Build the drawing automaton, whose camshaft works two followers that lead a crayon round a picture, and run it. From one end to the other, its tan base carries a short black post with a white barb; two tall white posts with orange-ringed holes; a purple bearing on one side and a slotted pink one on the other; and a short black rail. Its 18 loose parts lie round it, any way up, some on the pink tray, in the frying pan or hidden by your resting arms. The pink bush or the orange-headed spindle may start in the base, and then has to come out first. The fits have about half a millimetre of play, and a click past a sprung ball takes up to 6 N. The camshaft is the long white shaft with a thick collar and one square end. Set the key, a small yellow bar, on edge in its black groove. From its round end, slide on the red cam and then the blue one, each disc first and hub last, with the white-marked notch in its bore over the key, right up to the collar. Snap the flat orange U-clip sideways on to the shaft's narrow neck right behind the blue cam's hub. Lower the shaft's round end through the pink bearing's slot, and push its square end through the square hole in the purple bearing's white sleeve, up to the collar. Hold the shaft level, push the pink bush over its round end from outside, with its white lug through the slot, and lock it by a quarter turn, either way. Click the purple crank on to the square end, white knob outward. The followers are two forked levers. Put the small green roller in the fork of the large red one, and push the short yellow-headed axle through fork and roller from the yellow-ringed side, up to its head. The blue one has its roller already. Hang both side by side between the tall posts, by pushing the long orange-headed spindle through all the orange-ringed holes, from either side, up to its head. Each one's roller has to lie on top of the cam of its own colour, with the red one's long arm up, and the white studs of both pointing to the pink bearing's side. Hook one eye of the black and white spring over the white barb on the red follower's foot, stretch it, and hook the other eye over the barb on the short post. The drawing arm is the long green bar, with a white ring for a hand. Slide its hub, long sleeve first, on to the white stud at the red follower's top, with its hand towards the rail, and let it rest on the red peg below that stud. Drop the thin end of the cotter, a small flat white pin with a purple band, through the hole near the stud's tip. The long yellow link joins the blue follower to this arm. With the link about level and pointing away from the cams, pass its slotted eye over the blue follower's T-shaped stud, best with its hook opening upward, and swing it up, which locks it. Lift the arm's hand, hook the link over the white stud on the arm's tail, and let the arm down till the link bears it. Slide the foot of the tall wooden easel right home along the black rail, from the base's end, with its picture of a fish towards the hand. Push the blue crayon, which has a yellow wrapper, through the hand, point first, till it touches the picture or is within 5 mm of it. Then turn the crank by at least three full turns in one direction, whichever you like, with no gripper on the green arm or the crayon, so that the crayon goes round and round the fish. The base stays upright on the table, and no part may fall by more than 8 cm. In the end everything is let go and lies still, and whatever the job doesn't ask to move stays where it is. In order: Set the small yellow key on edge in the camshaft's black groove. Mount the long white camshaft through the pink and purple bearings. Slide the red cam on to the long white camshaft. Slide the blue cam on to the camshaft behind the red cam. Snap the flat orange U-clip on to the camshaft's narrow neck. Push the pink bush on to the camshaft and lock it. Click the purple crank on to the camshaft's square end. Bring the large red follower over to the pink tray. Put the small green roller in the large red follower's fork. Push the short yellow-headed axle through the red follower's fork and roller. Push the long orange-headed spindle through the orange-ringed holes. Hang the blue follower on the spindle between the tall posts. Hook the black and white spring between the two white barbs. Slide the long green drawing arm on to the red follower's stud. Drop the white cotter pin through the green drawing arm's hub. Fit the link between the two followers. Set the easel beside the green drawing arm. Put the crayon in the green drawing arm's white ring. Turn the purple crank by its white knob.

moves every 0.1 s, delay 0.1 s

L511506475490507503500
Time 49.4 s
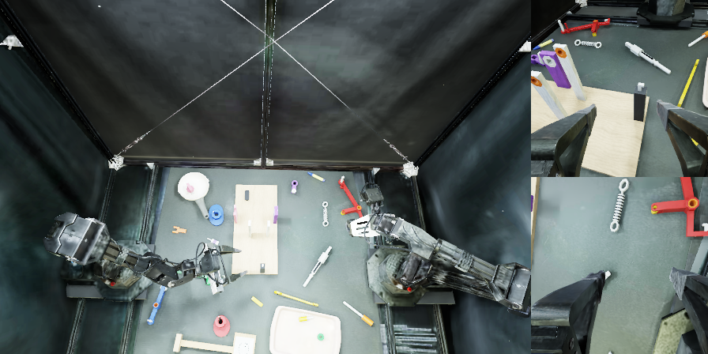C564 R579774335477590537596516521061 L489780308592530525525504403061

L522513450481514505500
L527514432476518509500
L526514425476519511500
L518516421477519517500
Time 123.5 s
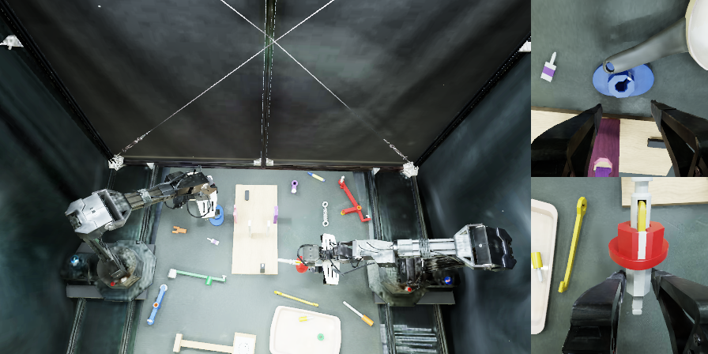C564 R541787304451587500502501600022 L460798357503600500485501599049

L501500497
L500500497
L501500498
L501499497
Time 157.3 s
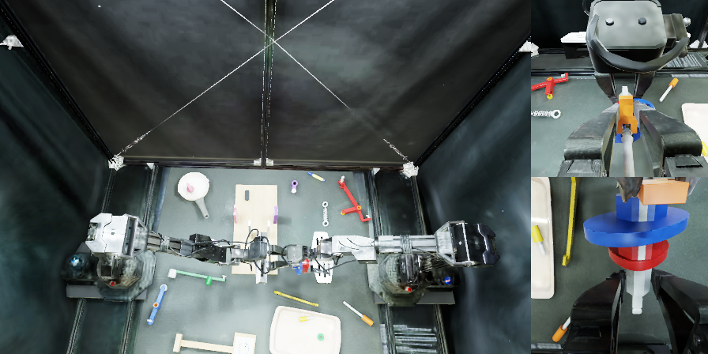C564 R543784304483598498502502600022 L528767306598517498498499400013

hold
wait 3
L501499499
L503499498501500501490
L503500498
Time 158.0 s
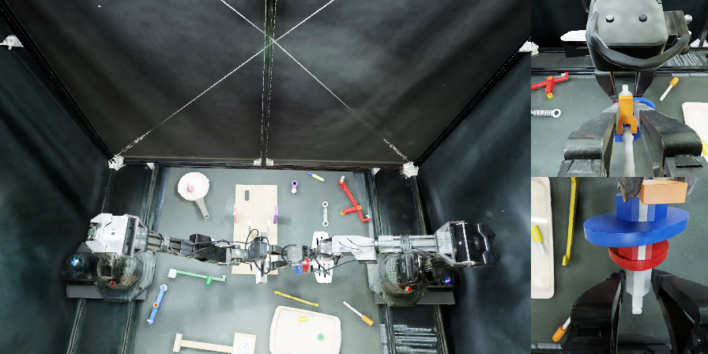C564 R543784304483598498502502600022 L528768306598518498498500400013

L503499496
L503499497
L503500496
L502501497
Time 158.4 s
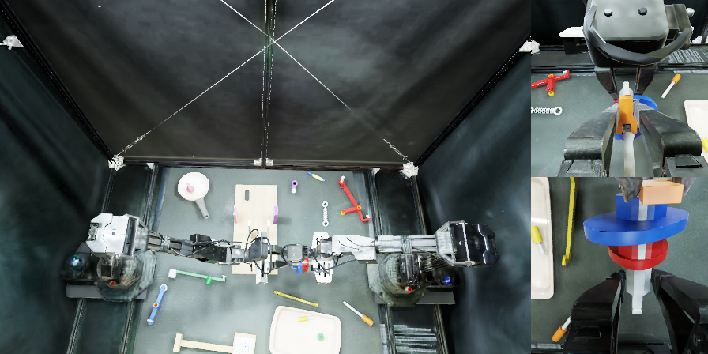C564 R543784304483598499502502600022 L528769306598519498498500400013

L501502496
L500504497
L500505497
L499507497
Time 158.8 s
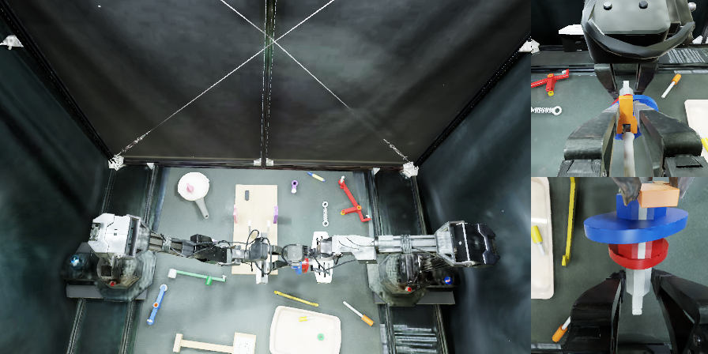C564 R543784304483598499502502600022 L528770306598519498498500400013

L499506496
L499507497
L499508496
L499507497
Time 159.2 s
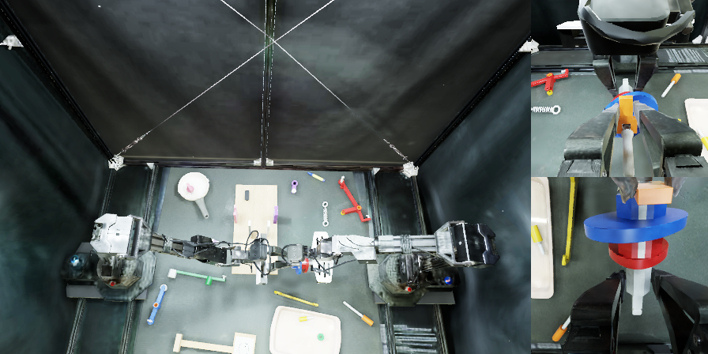C564 R543784304483599499502502600022 L528771306598518498498500400013

L499506498
L499505497
L499504498
L499505497
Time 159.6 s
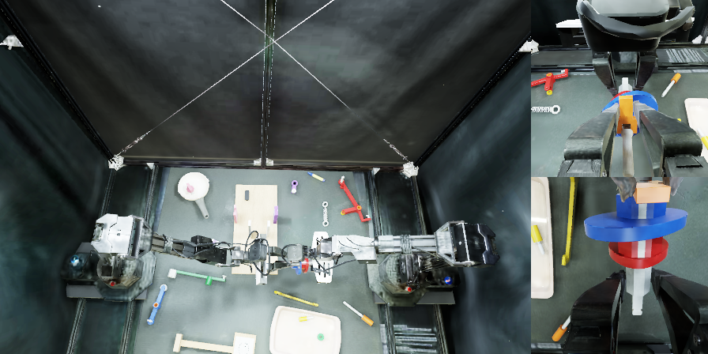C564 R543784304483599499502502600022 L528771306598517498498500400013

L499505497
L499504497
L499504499
L499505499
L499504499
L500503499
L500503499
L500502499
L500503499
hold
L500502499
hold
hold
hold
hold
L500502499
L500502499
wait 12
L499500500502500496490
L499500498503501492490
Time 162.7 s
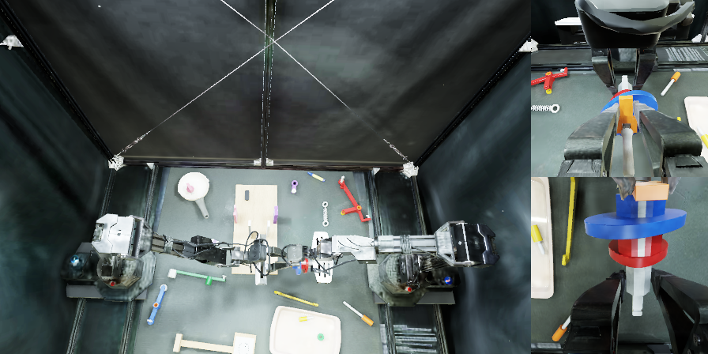C564 R543784304483599498502502600022 L528772306598517498498501400013

L499501498502501493490
L499501498501500495490
L499500499500500496490
L499501499498500497490
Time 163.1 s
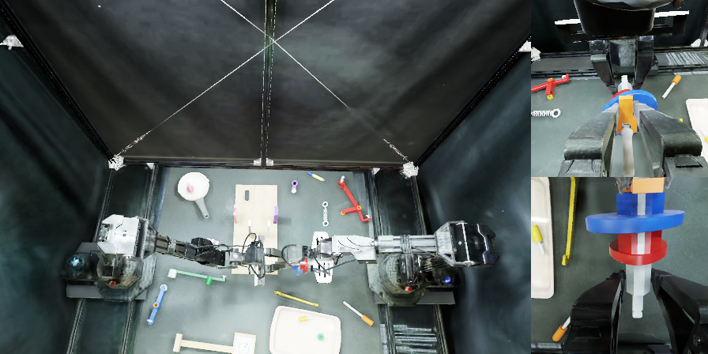C564 R543784304483599498502502600022 L527773305599511498498503400013

L499502500
L499502500497500500490
L500501501497500502490
L500500502
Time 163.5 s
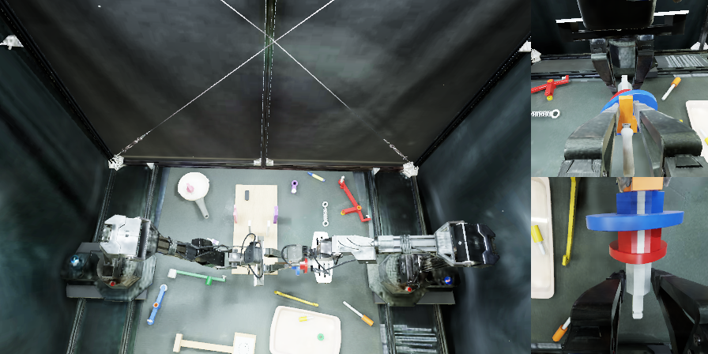C564 R543784304483599498502502600022 L527774305600509498498502400013

L501501501500500501490
L502500499
L502498499
L502499499
L502499500
hold
L502499500
L502498500
L502499500
hold
L502498500
L501498499
L502498500
L502498500
L502498499
L502498500
hold
L502498500
L502498499
L502498500
L500500500501500492490
L499501500501500485490
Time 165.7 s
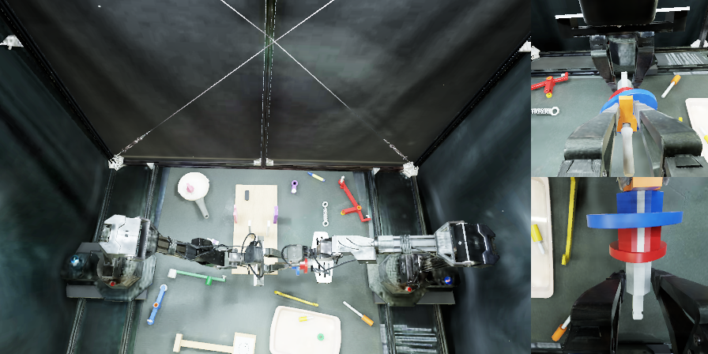C564 R544784304483599499502502600022 L527775306600509498498502400013

L499501500501500486490
L500500499501500491490
L501498499500500495490
R498499500 L500499499499500496490
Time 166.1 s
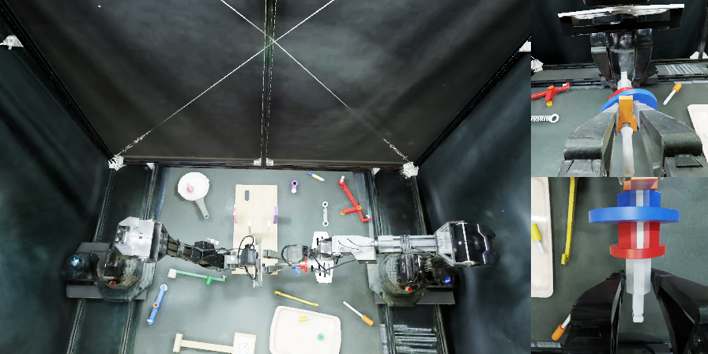C564 R544785304484599499502502600022 L526777305600498498498503400013

R498500499 L500499500497500498490
L500501501497500499490
R498499499 L501500502498500501490
L502499501
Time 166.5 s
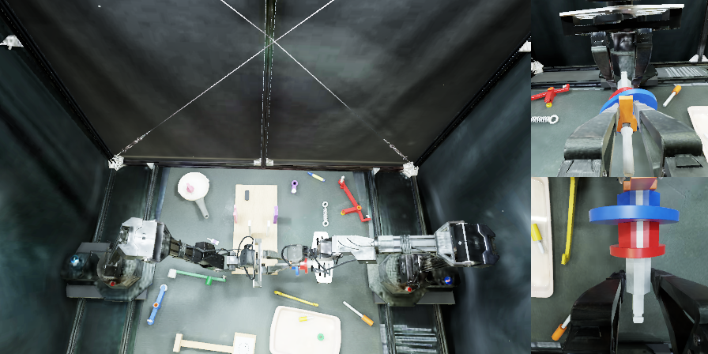C564 R544785304483599499502502600022 L526777305600496498498502400013

L502498500
R498499500 L502497499500500499490
L502496500
R498499500 L502495500
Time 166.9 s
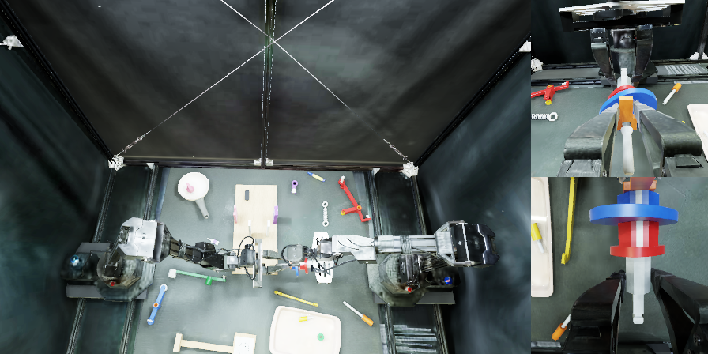C564 R544785304484599498502502600022 L526778305600497498498502400013

L502497499
R498499500 L502496500
R498499500 L502496500
R498499500 L502496500
L502496500
R498499500 L502496500
R498499500 L502495500
R498500500 L502496500
R498499500 L502496500
L502495500
L502496500
R498499500 L502495500
R498499500 L501498501501501496490
R498499500 L500502500502503494490
R498499500 L501503499502502494490
R498499500 L501502497501501495490
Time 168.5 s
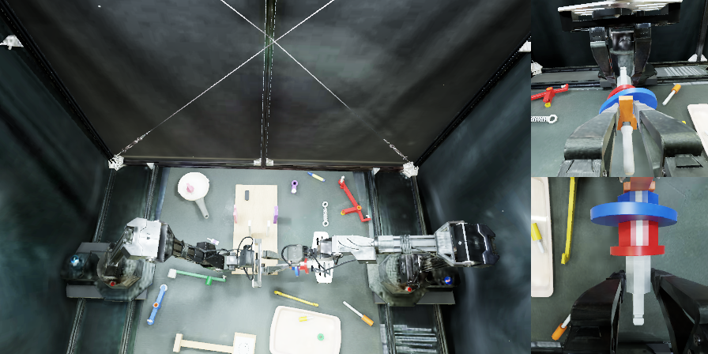C564 R544785304484599498502502600022 L525779305600493497497503400013

L502500499500501496490
L502501499499501497490
L502500500498501499490
L503499500497501499490
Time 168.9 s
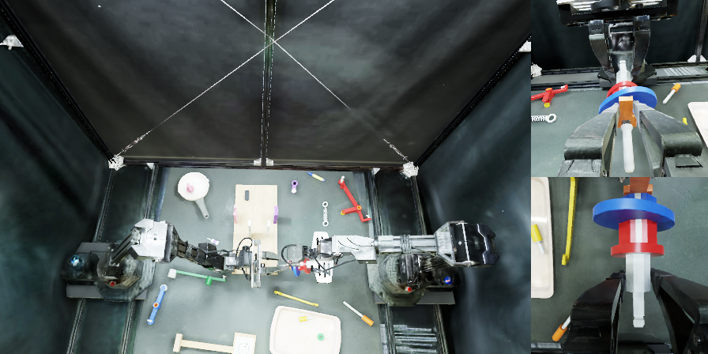C564 R544785304483599498502502600022 L525782306599491496496504400013

L503499501
L504497501498501500490
L505495499
L506493500500500500490
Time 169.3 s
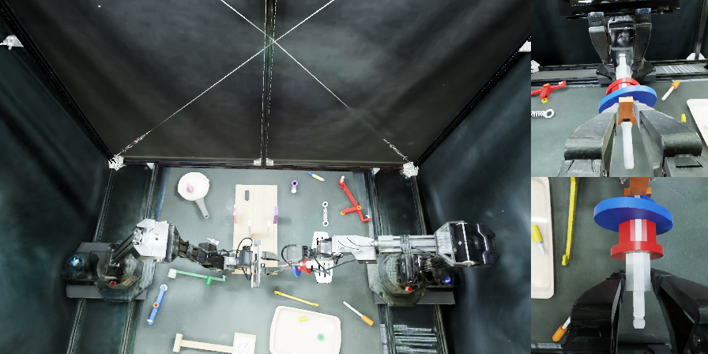C564 R544785304483599498502502600022 L525784306600493496496502400013

L505492499501500498490
L505490499501500496490
L505490499500500496490
L504491499500500497490
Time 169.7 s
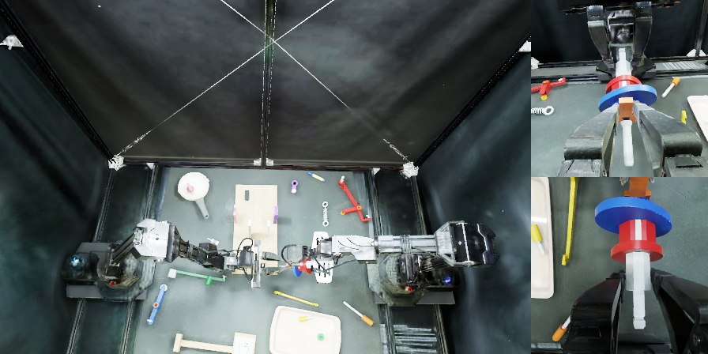C564 R544785304483599498502502600022 L525785306600494496496502400013

L504489500500500497490
L504489499
L504490500
L504489499500500497490
L504489500500500497490
L504489500500500497490
L504490499
L504489500500500497490
L504489499500500497490
L504489499500500497490
L504489499500500497490
L504490499
L504488499500500497490
L504488499500500497490
L504489499500500497490
R500496500 L501490500500500499490
R500493501 L499493500499500501490
R501486501 L500484500500500503490
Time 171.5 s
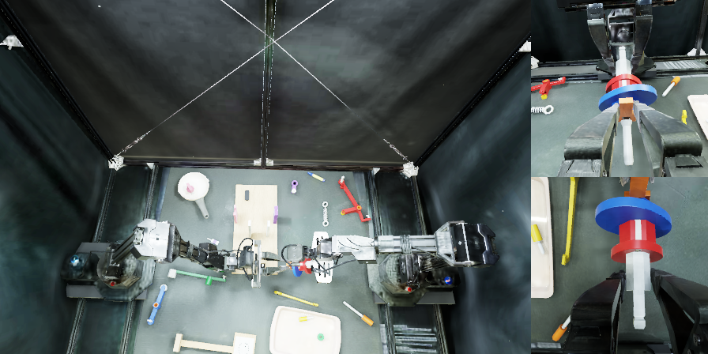C564 R544784304483599498502502600022 L525785306600495496496502400013

R503481501500500502490 L501477500500500505490
R510484501 L509478501500500508490
R517489500500500503490 L515481501499500510490
R526496503 L524487504500500510490
